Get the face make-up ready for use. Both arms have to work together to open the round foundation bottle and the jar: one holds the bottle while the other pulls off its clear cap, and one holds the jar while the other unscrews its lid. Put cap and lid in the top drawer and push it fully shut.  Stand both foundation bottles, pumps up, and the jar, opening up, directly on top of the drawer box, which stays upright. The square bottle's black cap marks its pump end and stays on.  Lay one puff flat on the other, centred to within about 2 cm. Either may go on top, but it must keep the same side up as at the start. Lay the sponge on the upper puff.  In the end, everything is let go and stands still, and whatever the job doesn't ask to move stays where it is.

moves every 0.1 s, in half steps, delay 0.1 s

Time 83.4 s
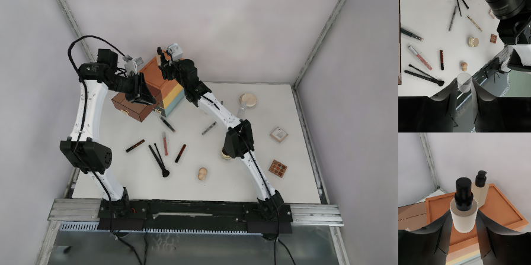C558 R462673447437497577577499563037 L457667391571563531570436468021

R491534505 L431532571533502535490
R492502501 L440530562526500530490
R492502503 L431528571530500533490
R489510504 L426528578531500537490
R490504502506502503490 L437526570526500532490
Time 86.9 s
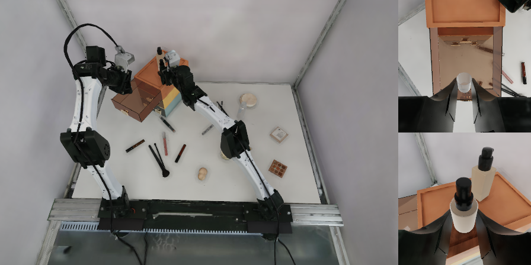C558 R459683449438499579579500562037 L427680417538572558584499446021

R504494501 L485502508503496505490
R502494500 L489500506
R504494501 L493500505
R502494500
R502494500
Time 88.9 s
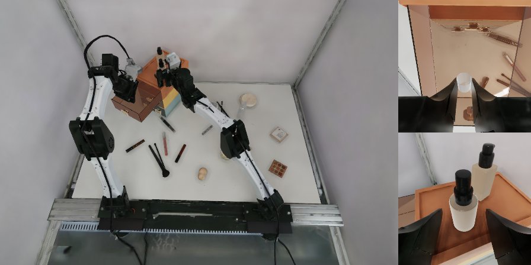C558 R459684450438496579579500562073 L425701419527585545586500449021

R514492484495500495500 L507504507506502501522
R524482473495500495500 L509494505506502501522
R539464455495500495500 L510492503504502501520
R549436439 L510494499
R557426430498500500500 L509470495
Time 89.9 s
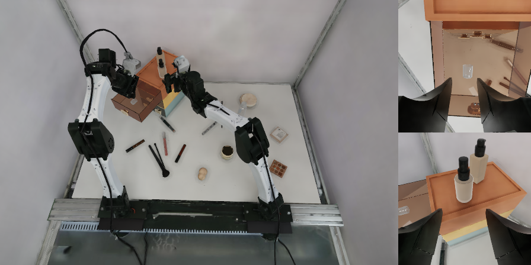C558 R470680436438503579579501562073 L425693422526582552586505450042

R553514453464508499500 L514434474506504487500
R555524456460508498500 L516418472517504482500
R555532454458510496500 L516414472521502481500
R558532452456510498505 L542422462524500485515
R560530452456512498505 L567440459525496492515
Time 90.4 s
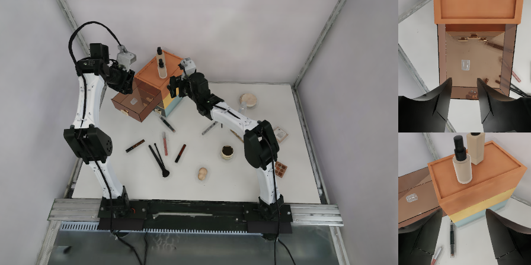C558 R476682427441517579581513558073 L425679418529576558586506449044

R564530453456512498500 L585466460523494495511
R568530453456516496500 L594472463525490498514
R570532454454516495500 L585472472529484498514
R572536452454518495500 L571472472529478496511
R572538450454518495500 L565474469531476493512
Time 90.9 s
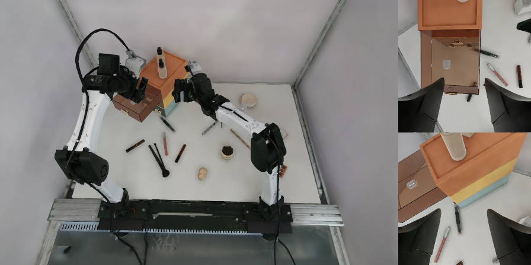C558 R482686420445532577583523550077 L438673407530568567586512450070

R574540448454520495500 L564478467534476487511
R574538448454520495500 L562484465535476485508
R574536448456520496500 L558500466533476481505
R575536446456520496500 L553510469534476477500
R573536444456520496500 L549524471530474474500
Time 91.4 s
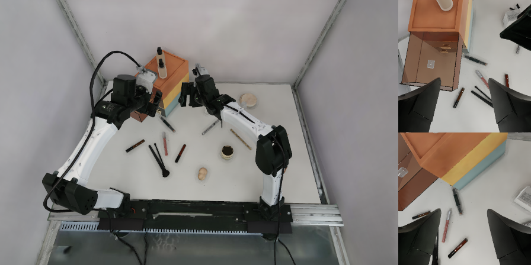C558 R491692413452550572588533535077 L453673394527553581590517459083

R573536442456522494506 L542534476528476472500
R571536442456522494506 L539536480529478470500
R572534440456522494500 L533542483527478470500
R574534440456524494500 L531546482525480469500
R576534438456524494500 L531546484525482467500
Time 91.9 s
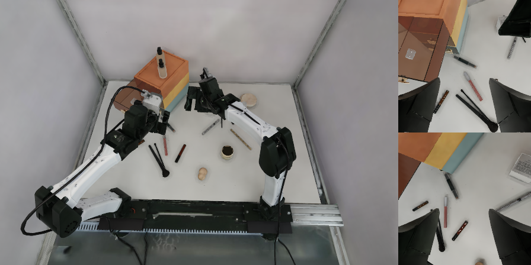C558 R498698406460564565591538519083 L460686384526539588594512467085

R574534438456524494500 L529548484523484467500
R579540429453528493500 L521524495518486472500
R584544421447530492500 L515496506515488478500
R589546414443534492500 L510474516513490484500
R592546410441536491500 L508478513508492487500
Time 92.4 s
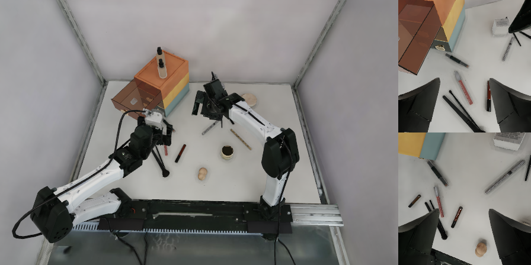C558 R507704399470578555593538498083 L463696380525529592596504473085

R591546406441538491500 L509490507503494492500
R589546402441538489500 L509496505501496494500
R588542400441538489500 L509498505501498494500
R586540399441538489500 L509498505501498494500
R586538397441540489500 L507500505
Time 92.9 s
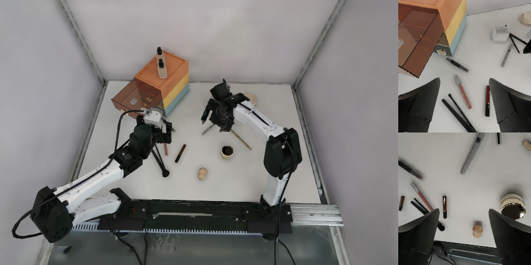C558 R518712391482590539591530472083 L463694381524526594597503475085

R586536395443540488500 L508502503
R582534395443540488500 L508502503
R575528400447536488500 L508504503
R563520412455530489500 L508504503
R549522426463522492500 L508504503
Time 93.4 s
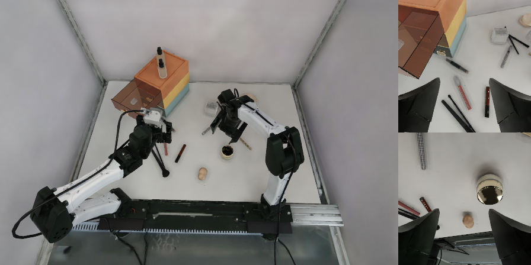C558 R530720380494598518584515447083 L463693381524525594597502475085

R538522437471516494500 L508504503
R531522444474512496500 L508504503
R525520451476510496500 L508504503
R522514459480510497500 L508504503
R522512463482508497500 L506506503
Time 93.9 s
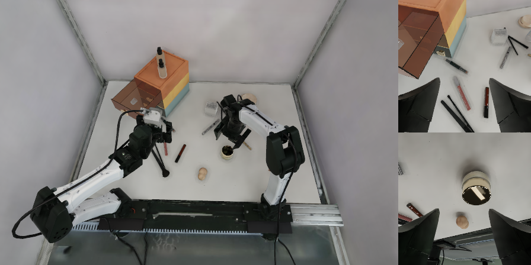C558 R535726375498600509579506439083 L463693381524524594597501475085

R522516461482508497500 L504506503
R522516461480508497500 L502504502
R522514463480508497500 L502504502
R519508464482506497500 L502504502
R519506464482506497500 L502504502
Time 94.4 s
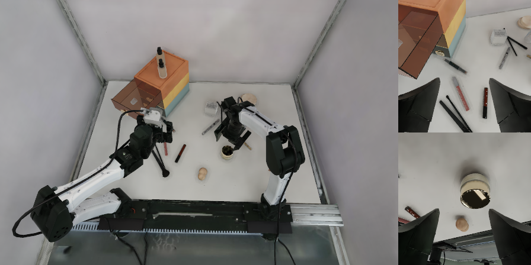C558 R535729375499600508578506438083 L464693381524524594597500475085

R520506460480506497500 L502506502
R520502462480506497500 L502504500
R520502462480506497500
R520502462480504497500
R520502462480504497500
R520502460480504497500
R520502460480504497500
R520502460480504497500
R520502460480504497500
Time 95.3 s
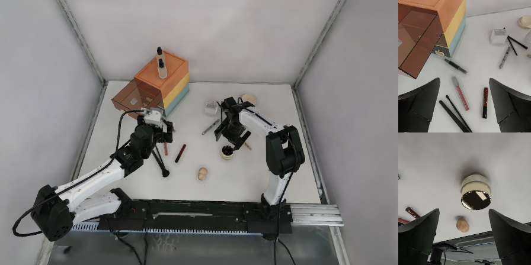C558 R535729375498600509578507437083 L464693381524524594597500475085

R520502460480504497500
R520502462481504495500
R515500466482502495500
R512500471486502496500
R507500477488502496500
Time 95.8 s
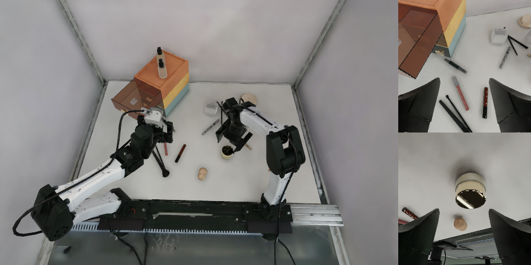C558 R536729373499600505577504436083 L464694381524525594597500475085

R507500479490502497500
R509500481490502497500
R509500481490500497500
R507500481490500497500
R507500481490500497500
R507500481490500497500
R507500481492500497500
R507500481492500497500
R507500483492500497500
R506498487494500497500
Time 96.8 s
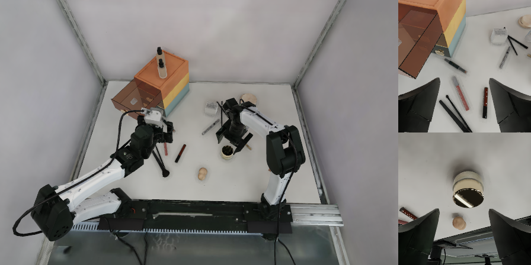C558 R537729372499600503577503436083 L464694381524525594597500475085

R506498487494500497500
R504498488
R504498488
R508510487 L522508485
R510522485 L547518469502500500500
R512530486 L561524458
R509530493 L561528456506496499500
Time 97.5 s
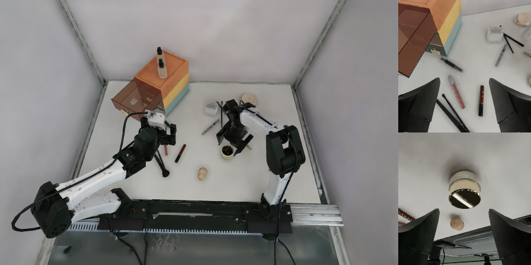C558 R538731370500600501576500436083 L470695378527525593596501472085

R504526501 L551532459508490499500
R499524504 L546530462510488498500
R500524502 L548526463511488496500
R500524500 L548522465511488494500
R502524498 L546520464511488494500
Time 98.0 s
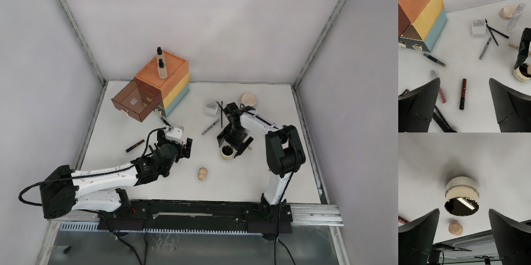C558 R538735370499600501576501435083 L484701368529523593595504470085

R502520498 L548522463511488494500
R502516498 L550522463511488492500
R502512498 L550516465512488490500
R503512496 L554512463512490488500
R503512494 L558502464513490484500
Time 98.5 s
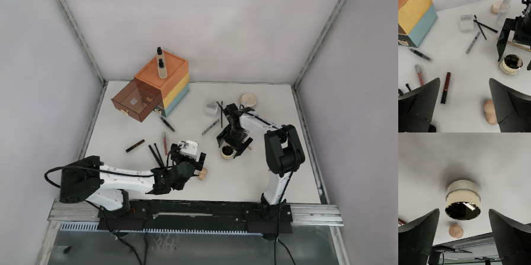C558 R538736370499600502576502435083 L496709358528519594595507470085

R503512494 L562496467513492482500
R503510492494498497460 L561510485513492482500
R503510494494498497460 L560524505511492483500
R503508494496498497460 L546522517508492487500
R505508495496498497460 L530504515508494489500
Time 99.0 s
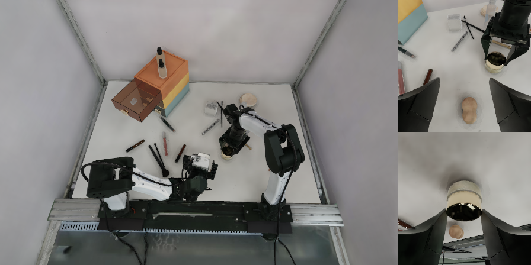C558 R538737370499600502576502435055 L509716353528512595596504471085

R505508495496500497460 L513482510506496489500
R503510494496500497460 L505474509505496491500
R503510494 L501482508503496496500
R505480495 L499486508
R505450493 L497490508
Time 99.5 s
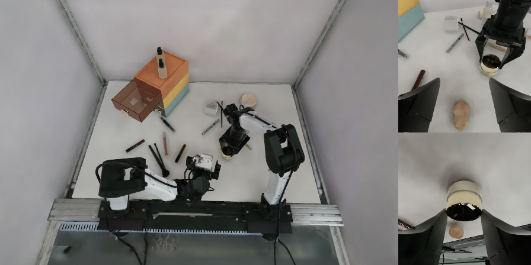C558 R538737370499600502576502435055 L512716353528509596596499472085

R505448495 L497492506
R496422499498502500490 L497492506
R490404502502506500490 L495492507
R490412502 L497492506
R470412498502518500490 L497492506
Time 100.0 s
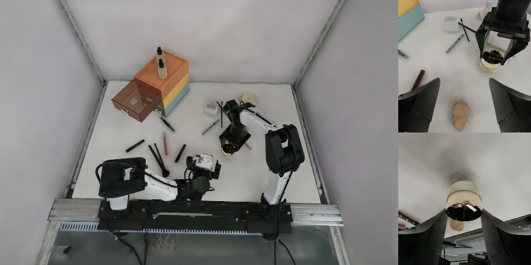C558 R538730371500600500575500434055 L512716353528509596596499472085

R455414491500528500490 L497492506
R451422491500530500490 L497492506
R439420491502534500490 L497492506
R437426489498540500490 L495494505
R447436488496538499490 L495496505
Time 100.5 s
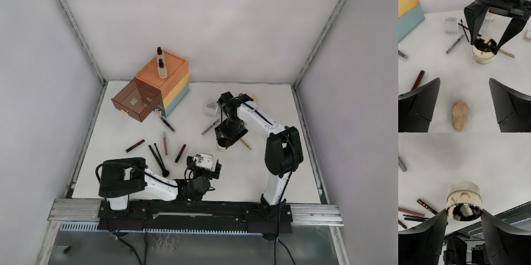C558 R530718372499600502565502424055 L512715353528508596596498472085

R449442490496536499490 L493498505
R457454488494534497490 L493498505
R460458486494532497490 L493498505
R461460488496528497490 L493498505
R471466488496522497490 L493498505
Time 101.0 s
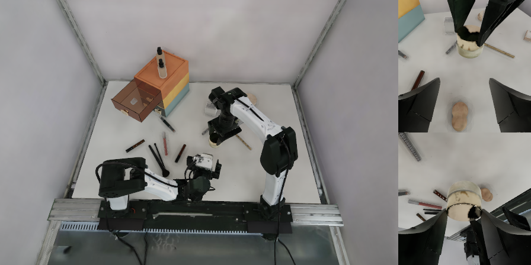C558 R521710372499600502549502413055 L512715353528508596596498472085

R479482491496518497490 L493498505
R485494492496514497490 L495498505
R485502490498512498490 L495498503
R483504491498508498490 L498496502
R481508491498508500490 L498496500
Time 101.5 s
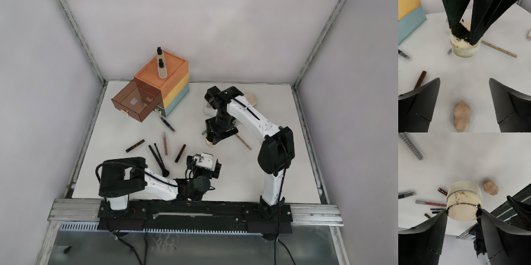C558 R518708372499600501540501408055 L512715354527509596596500473085

R483512491498508498490 L500496500
R487512492 L500496500
R489508492 L500496500
R491504493 L500496500
R493500493 L500496500
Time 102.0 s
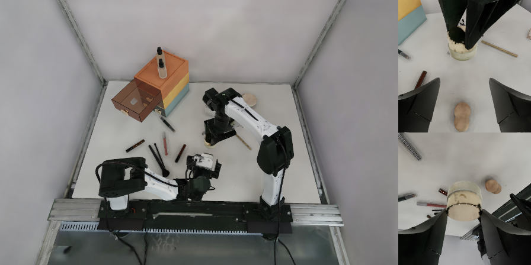C558 R516710372500600500536500407055 L511715354527509596596500473085

R493500493 L500494500
R495500493 L500496500
R497500493 L500496500
R499500496 L500494500
R499500496 L500496500
R499500496 L500496500
R499500496 L500496500
R499500496 L500496500
R499500496 L500494500
R499500496 L500494500
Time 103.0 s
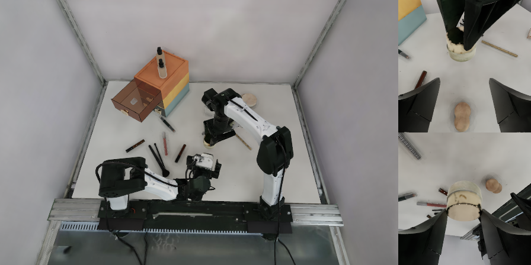C558 R515710371500600500536500407055 L511715354527509596596501473085

L500496500
hold
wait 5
L499500520
L500502540
L505504559
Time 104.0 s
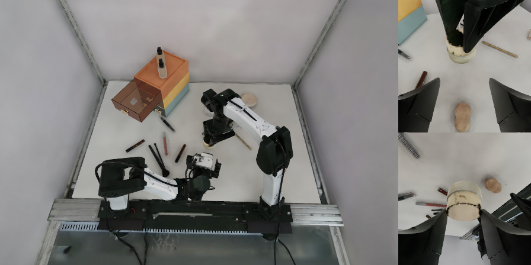C558 R515710371500600500536500407055 L511715355526509596597501474085

L515506561
L524508542500508498500
L530514531500510500500
L529518524500510500500
L529516524500510500500
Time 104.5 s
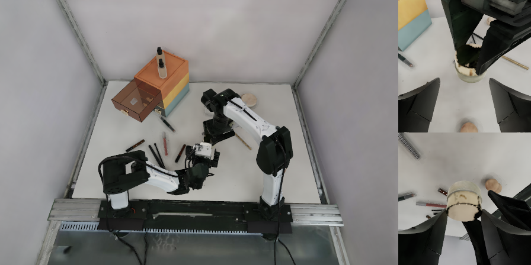C558 R515710371500600500536500407055 L510714366523508597597500477085

L525516524500508498500
L523516520500508500500
L524514518500508500500
L522514513500508500500
L522514513500508498500
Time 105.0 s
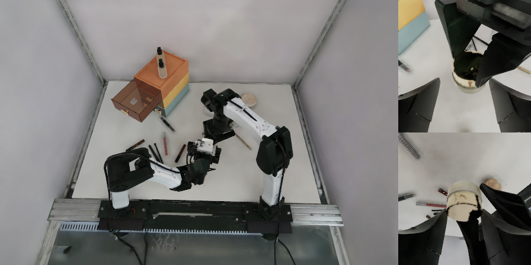C558 R515710371500600500536500407055 L512715370523508597597501477085

L520516513500508498500
L521516511500506500500
L517514507500506500500
L518512503500506498500
L514514500498506500500
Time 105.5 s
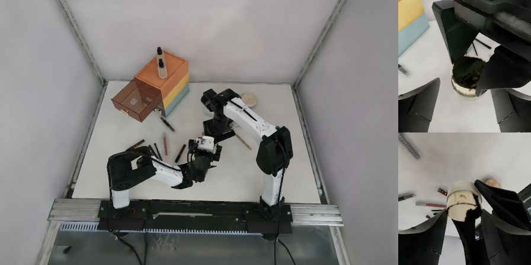C558 R515710371500600500536500407055 L512715373523507597597501477085

L514514500498506500500
L514516500498506500500
L514516500498506500500
L514516498498506500500
L512516498
L512516500
L512516500
L512516498
L512516498
L512516498
L512516498
L512516498
L512516500
L510512499
L506504499
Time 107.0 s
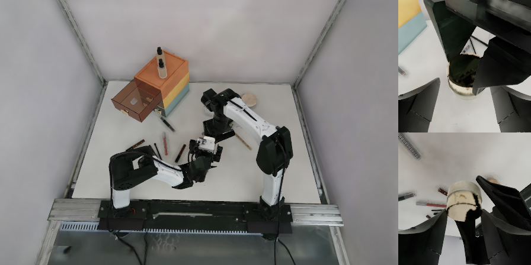C558 R515710371500600500536500407055 L514717373525509596597502474085

L504496501
L504494501
L504494501
L504494501
L502494500
L502496500
L502496500
L502496500501500496460
L502496500501500496460
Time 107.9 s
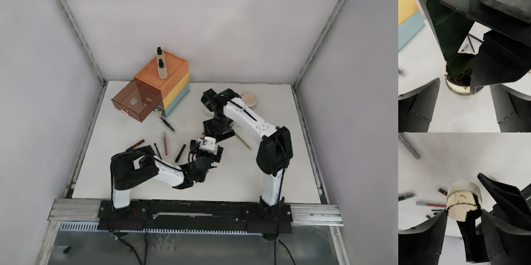C558 R515710371500600500536500407055 L514717373526509596596502473080

L502494500501500496460
L500494502501498496460
L500494502501498496460
L500492502501498496460
R502500500500466500490 L500492502
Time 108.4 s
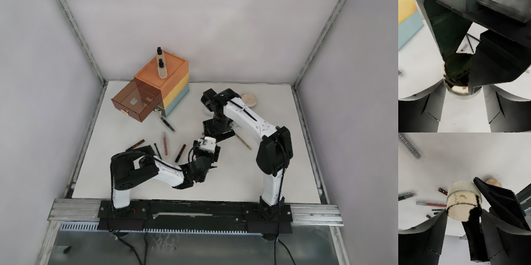C558 R515710371500600500536500407055 L515717372527509596596501473061

R502500500500432500490 L500492502
R502500500500400498490 L500494502
R503506496500376498490
R505508493498364498490
R509508493501360496490 L505502497
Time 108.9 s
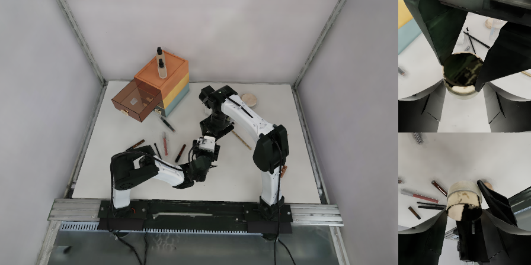C558 R514709372499600501566502425055 L514716373524508597597501476061

R509508493501360496490 L505500497
R507508493499362496490
R505508493499364496490
R505508495499364496490
R507508493499366496490
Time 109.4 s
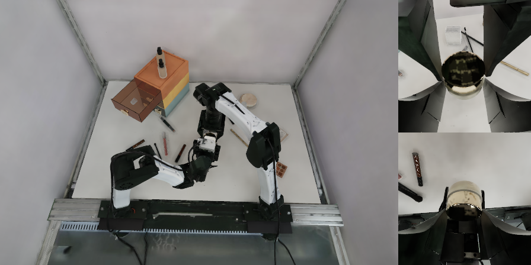C558 R515709371499600502600501491055 L515716373526508596596500474061

R505510495499366496490 L496500499
R505514495497402495490 L496498499
R505518497495436495490 L496498499
R503508496492466497490 L496504499
R502500498492480497490 L494510501
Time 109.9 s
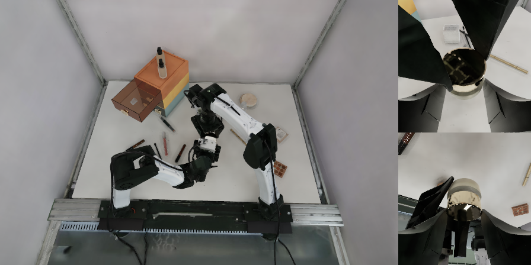C558 R515708371498600503588500547055 L515717373528509596596501472061

R502494498492488497490 L494516501
R503498494494490497490 L494514501
R503500496494492497490 L492516501
R501502496494494497490 L492512501
R500496498494496499490 L492514501
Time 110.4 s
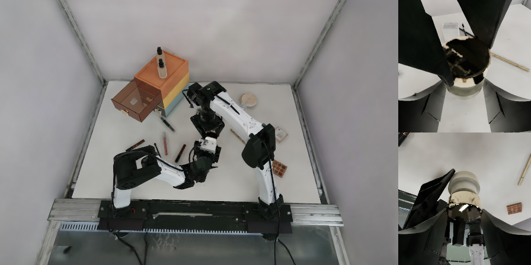C558 R516705370499600502586500552055 L516719373528509596596501472061

R498496500496496499490 L492518501
R498502498494496499490 L490514501
R498510498494496497490 L490508501
R498514500494496497490 L490502501
R498516500494496497490 L490500501
